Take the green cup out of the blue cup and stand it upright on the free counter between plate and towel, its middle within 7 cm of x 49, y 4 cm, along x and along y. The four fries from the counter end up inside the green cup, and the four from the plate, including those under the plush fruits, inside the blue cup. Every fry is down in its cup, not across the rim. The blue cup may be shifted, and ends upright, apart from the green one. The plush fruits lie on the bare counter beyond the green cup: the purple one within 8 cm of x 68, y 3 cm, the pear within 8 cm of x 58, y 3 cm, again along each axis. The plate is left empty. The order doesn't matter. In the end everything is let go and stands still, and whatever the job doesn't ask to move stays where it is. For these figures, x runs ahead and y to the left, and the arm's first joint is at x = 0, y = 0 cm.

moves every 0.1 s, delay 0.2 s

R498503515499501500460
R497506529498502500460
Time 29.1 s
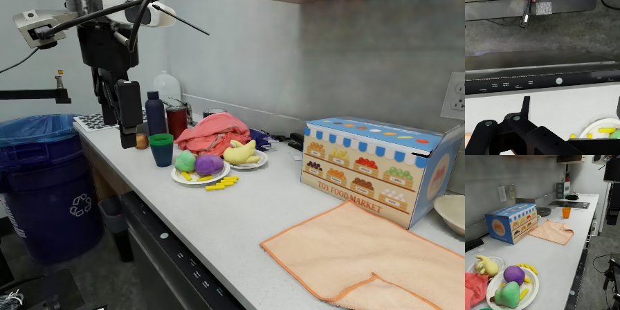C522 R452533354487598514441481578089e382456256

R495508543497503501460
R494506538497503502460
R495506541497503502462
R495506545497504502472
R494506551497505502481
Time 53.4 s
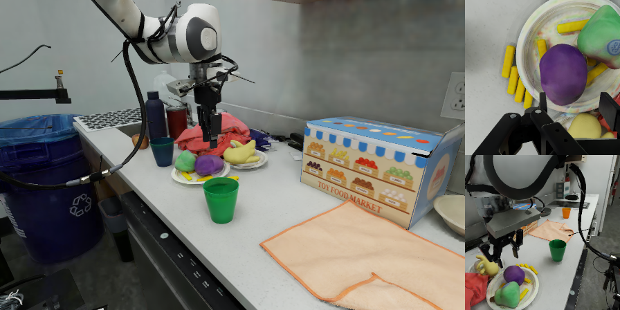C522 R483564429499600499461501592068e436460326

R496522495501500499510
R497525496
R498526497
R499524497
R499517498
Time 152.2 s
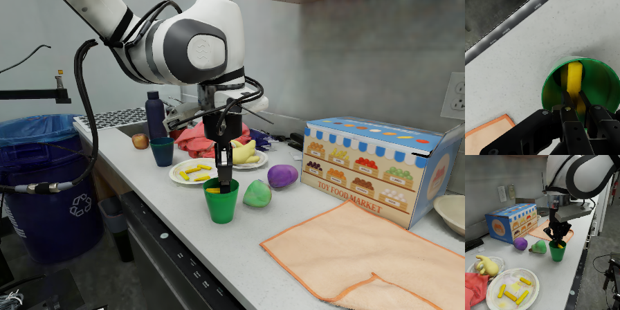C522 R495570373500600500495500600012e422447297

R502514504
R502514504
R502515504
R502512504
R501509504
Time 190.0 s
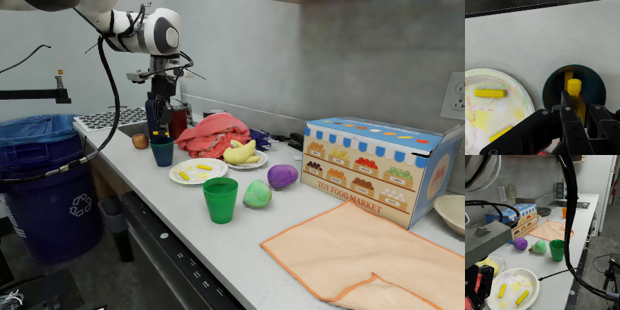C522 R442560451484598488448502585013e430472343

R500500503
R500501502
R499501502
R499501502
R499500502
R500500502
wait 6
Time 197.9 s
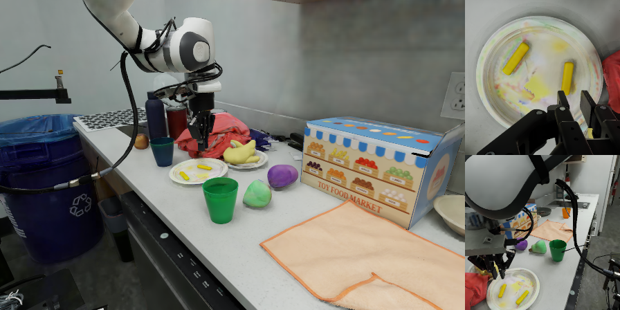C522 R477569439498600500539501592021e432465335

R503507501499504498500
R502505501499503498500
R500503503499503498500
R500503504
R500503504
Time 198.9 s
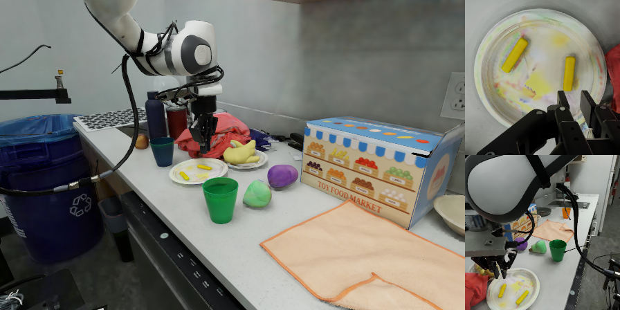C522 R479571438499600500543500590021e432465335

R501501503
R502500502
R502499502
R502499502
R502499502
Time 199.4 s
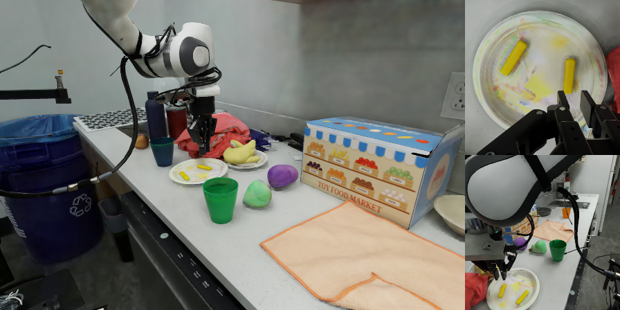C522 R478571438500600499544500590021e432466335

R502499502
R502499502
R501499502
hold
hold
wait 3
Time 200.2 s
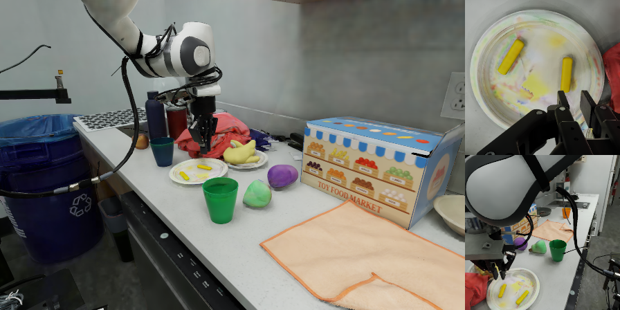C522 R479571439501600500544500590021e432466336

hold
R496508500500501500508
R493516501500502500508
R492523501500503500507
R492526502501503500500
R495520501
R497518499
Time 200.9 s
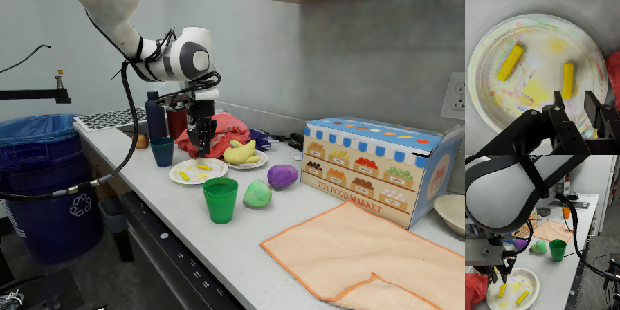C522 R477576440500600499545501589030e432467337

R498515498
R498511498
R498511498
R498510498
R498508498
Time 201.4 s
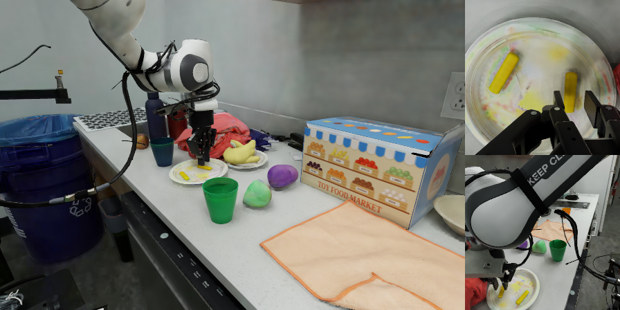C522 R477582440500600499546501589030e433469339

R498509498
R498509498
R497508498
R497506497
R497503497
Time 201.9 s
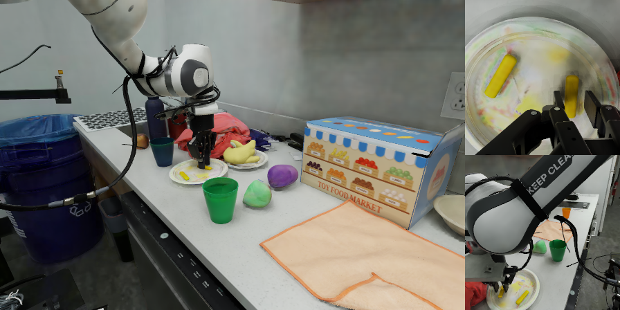C522 R477584440500600499546501589030e433470340

R497503496
R496503494
R496503494
R496502494
R496502495
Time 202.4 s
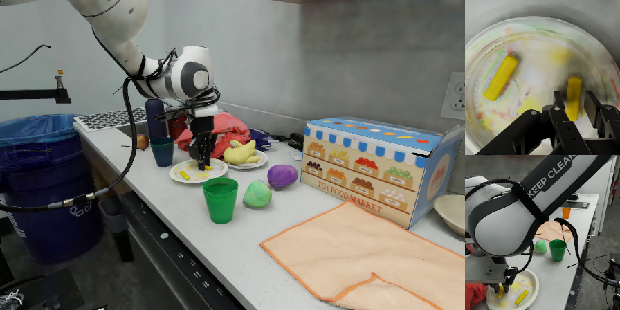C522 R477585440500600499546501589030e433470340

R496502495
R496502495
R496502495
R496502495
R496501495
R496501495
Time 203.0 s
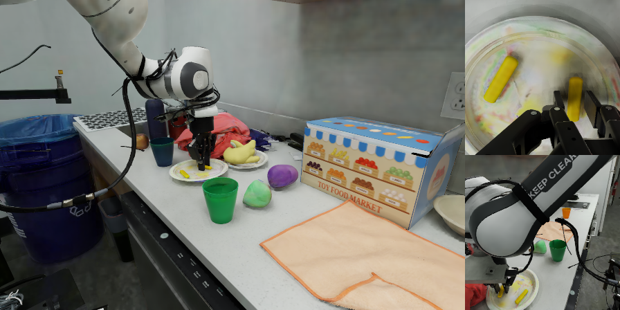C522 R477585440501600500546500589030e433470340

R496501495
R498499498
R498499498
R498499498
R498499498
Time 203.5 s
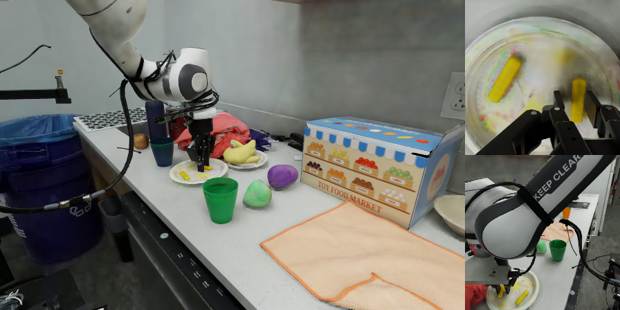C522 R476586439501600500546499589030e433469339

R498499498
R498499498
R498499498
R498499499
R498499500
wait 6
R499499500500501501471
R500499500499501501471
R500499500499500501473
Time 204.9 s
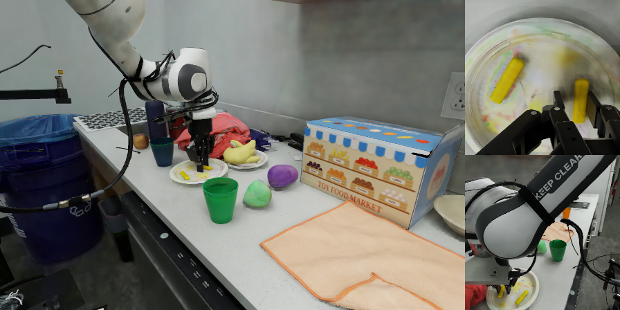C522 R476586439501600500546499589028e433469339

R500499499499500500483
R501499500499500500488
R501499500499500500488
R501499499499500500488
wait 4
R501481499
R501462500
R500445502
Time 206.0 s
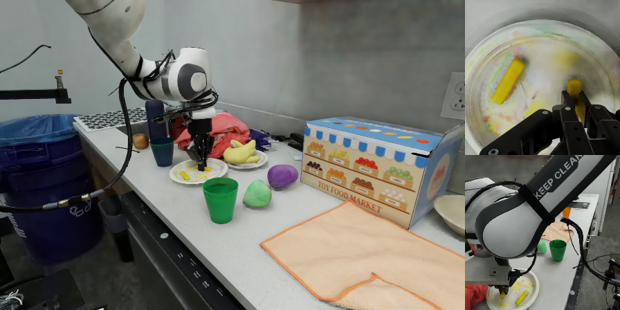C522 R475586438500600500547500588012e432468338

R500435504
R489437507502500501490
R479443511502500503490
R467462515503500506490
R460477519504500508490
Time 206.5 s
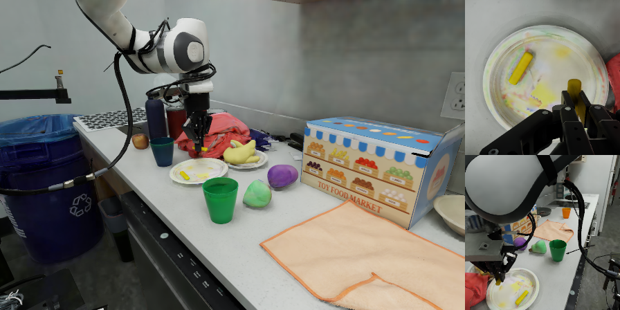C522 R473564439499600500547500588012e430463334

R461489519505500508490
R461496520505500508490
R463498519504500508490
R465499518505500507490
R475500515504500505490
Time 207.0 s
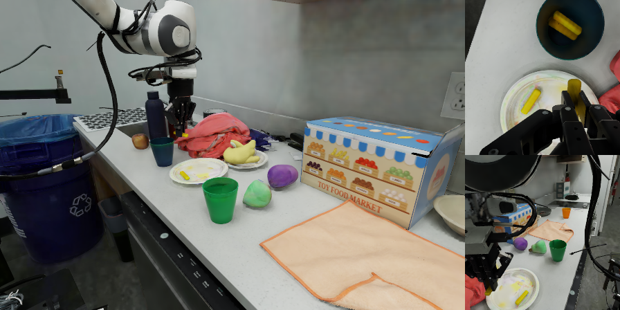C522 R458558444490599504546501589012e427461332

R480501514504501504490
R484502514504501504490
R486503513504501503490
R488504513504501502490
R491505512504501502490
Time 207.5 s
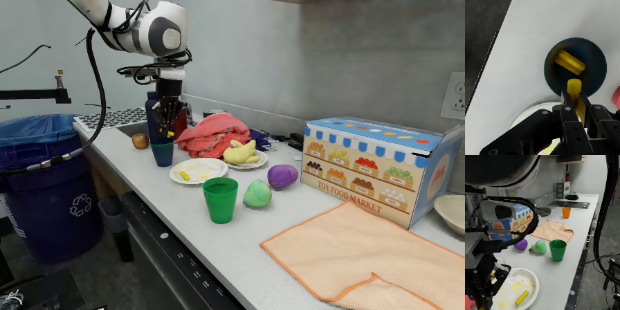C522 R447558448482598507545502589012e426461332

R492505512503501502490
R493504512503501502490
R494504512503501501490
R494504512504501501490
R496504512503501501490
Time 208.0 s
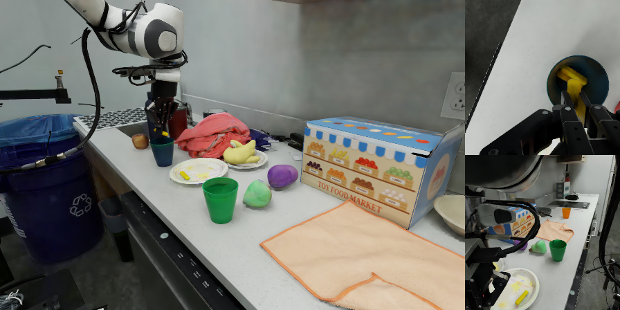C522 R442558449479598508545502589012e425461332

R499504510503501501490
R501504509
R503504509
R503504509
R503504509
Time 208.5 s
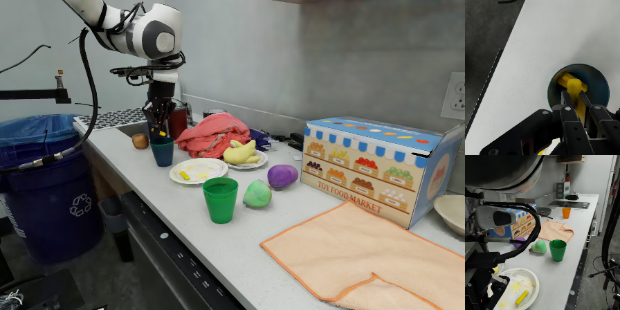C522 R441558450478597508545502589012e425461332

R503504509
R503504509
R503504507
R502502505
R502501503
R501499502
R501498502
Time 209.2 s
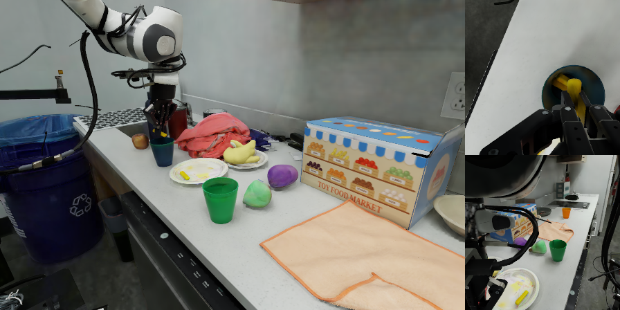C522 R441560451479597510546501589012e425462333

R501498502
R502498502
R502498502
R502498502
R502498502
R501498502
R501498502
R501499502
R501499501
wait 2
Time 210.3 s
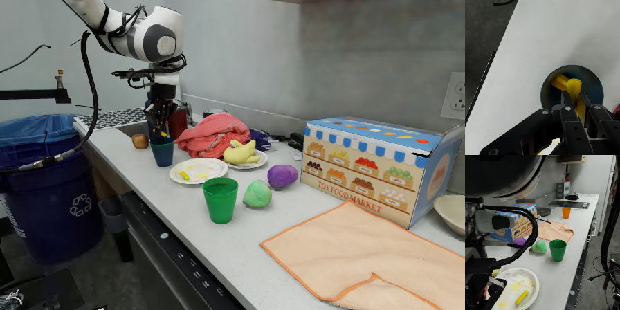C522 R441559452478597511546500589012e426462334

R500510502
R500520503
R500520502
R500524501
R500523499
R499521498
R499515497
R499513497
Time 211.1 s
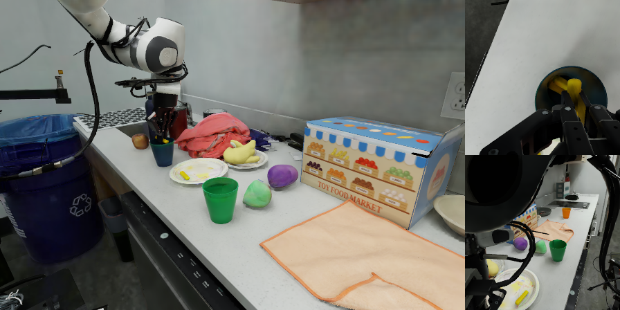C522 R442567453478597511547501588012e426464336

R499511497
R499511497
R499512497
R499512497
R499512496
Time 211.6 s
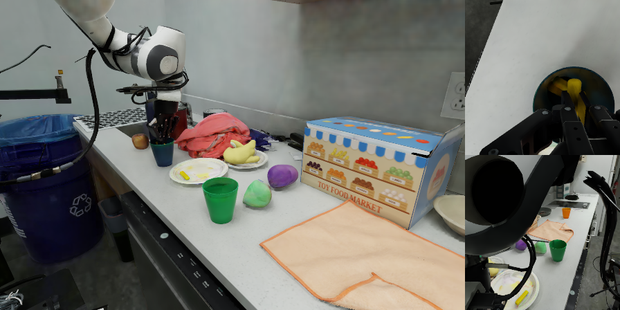C522 R442571453478597511548501588012e427466337

R499510496
R499507496
R499504497
R499503497
R499502497
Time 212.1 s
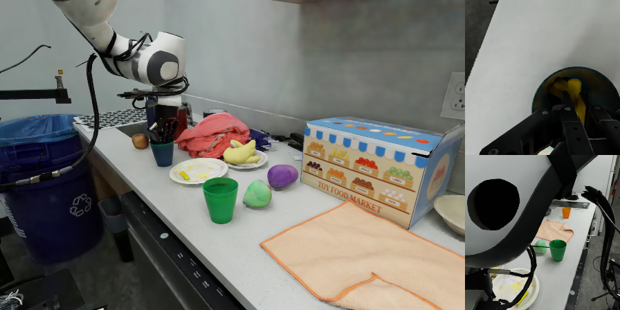C522 R442574453478597511548501588012e427466338

R499502497
R499502497
R499502497
R499502497
R499501497
R500500497
R500499498
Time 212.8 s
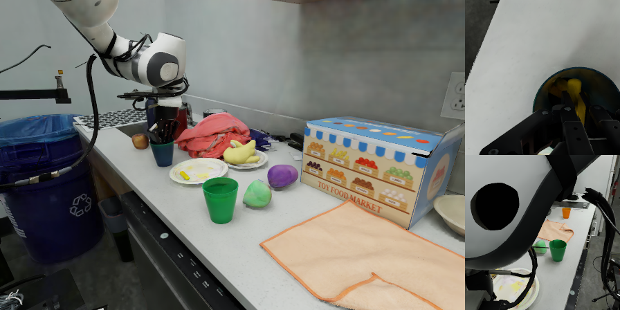C522 R441575453478597511546500589012e427466338

R500498498
R500498498
R500498498
R500498498
R500498499
R500498499
R500498499
R500498499500500499514
R500498499500500499509
R500498498500500499509
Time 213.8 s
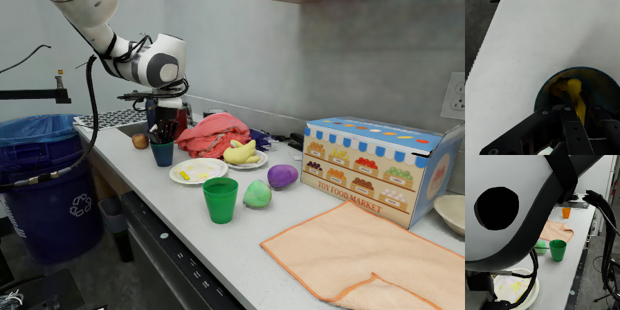C522 R441575453478597511546500589012e427466338

R500498498
R500498498
R500498498
R500498498
R500498498
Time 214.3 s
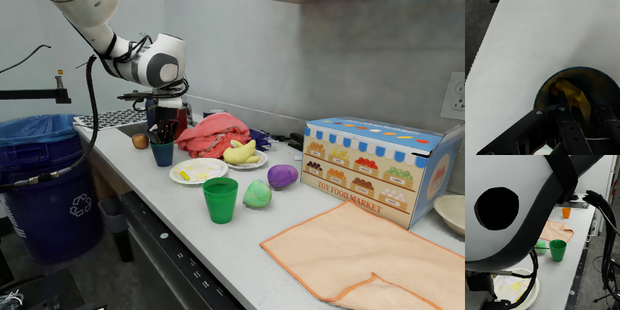C522 R441575453478597511546500589021e427466338

R500498498
R500499498
hold
R502480499
R502461499
R508448492499502499500
R513443484497504499500
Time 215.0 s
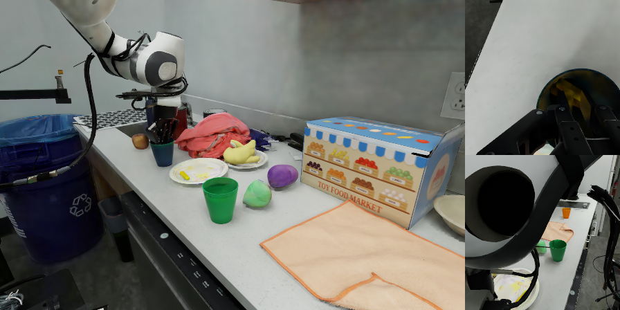C522 R441571453479597512545499589021e426464336

R519459476495511497500
R523477472492518495500
R527499466491522493500
R528513461490523492500
R521514469492518494500
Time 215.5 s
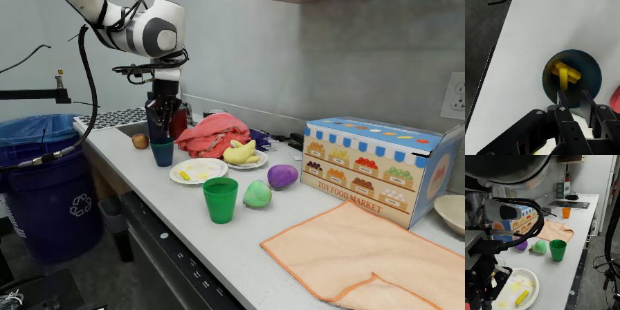C522 R447556446483598512556500583021e425459329

R523515470493518493500
R525515469493519492500
R522512474494517493500
R521512474495517493500
R520511477495517493500
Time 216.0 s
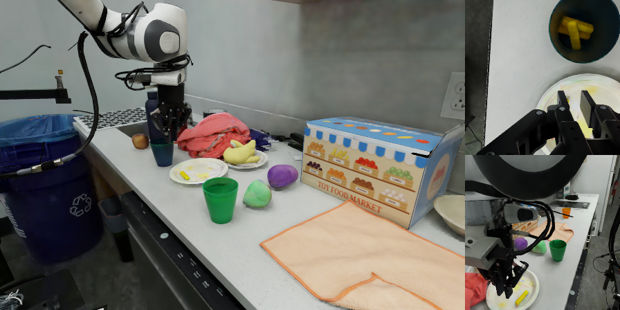C522 R455562434490599506573503569021e424456325

R519511478495516492500
R514507485496512494500
R511507489497509495500
R510507492498507495500
R510508493498506495500
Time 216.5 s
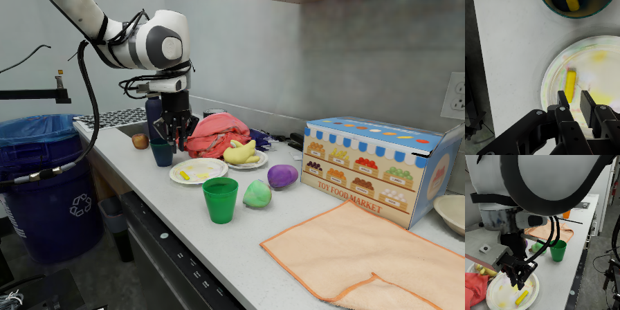C522 R460566427495600502582503557021e423455323

R510508494499505496500
R509507495499505496500
R509506496499504496500
R509506496498504496500
R508506496498504496500
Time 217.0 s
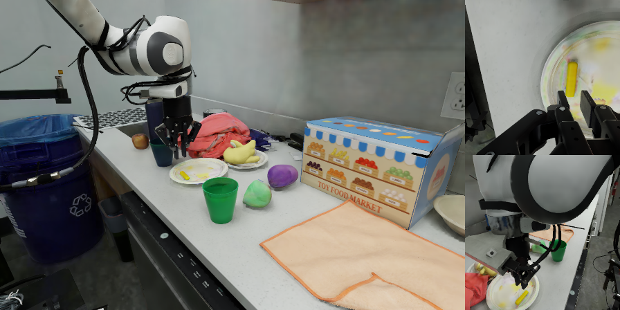C522 R462570424497600501585502553021e424455322

R507504498499504497500
R506502500499503497500
R506500501499502497500
R505499502499502497500
R505499502499502497500
